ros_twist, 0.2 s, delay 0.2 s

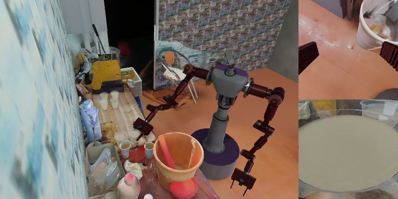R 829 -434 66, 90 -6 -42, -6 -100 0, 73. L 522 393 -263, 58 -1 -81, -1 -100 1, 92. Base. Head -55 40. Camera 1664 386 1240, -65 -51 -56, -62 78 0

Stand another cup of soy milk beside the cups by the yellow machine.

right_twist: {linear: {x: -0.122, y: -0.148, z: -0.008}, angular: {x: -0.01, y: 0.01, z: -0.09}}
right_gripper: {position: 0.070}
left_twist: {linear: {x: 0.000, y: 0.000, z: 0.000}, angular: {x: 0.00, y: 0.00, z: 0.00}}
left_gripper: {position: 0.092}
cmd_vel: {linear: {x: 0.000, y: 0.000}, angular: {z: 0.00}}
head: {pan: 0.00, tilt: 0.00}
